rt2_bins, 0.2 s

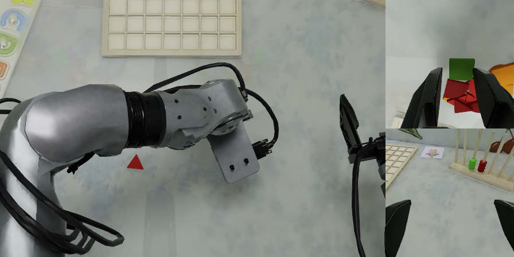R 275 -232 110, 93 19 -32, 20 -98 -1, 82. L 247 -20 17, 2 0 -100, -43 90 -1, 30. Camera 151 5 686, 13 1 -99, 3 -100 0

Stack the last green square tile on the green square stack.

0 128 128 128 128 128 128 0 128 128 128 128 128 128 162
